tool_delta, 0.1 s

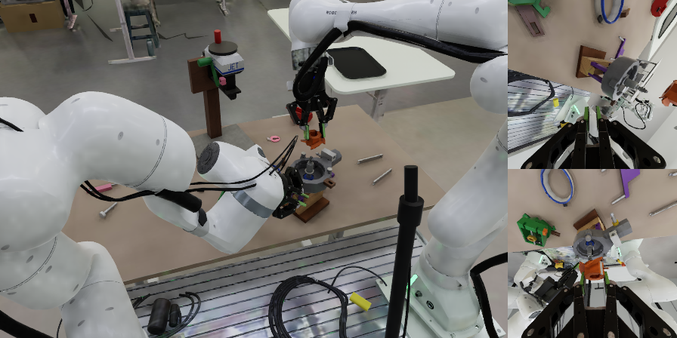R 162 582 797, 11 87 -48, 98 -1 21, 40. L 125 690 659, 63 69 35, 31 -64 70, 18. Camera 834, 0 66 75, 100 0 0

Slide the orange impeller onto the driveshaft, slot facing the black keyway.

R494496508505500507460 L500500500500500500501
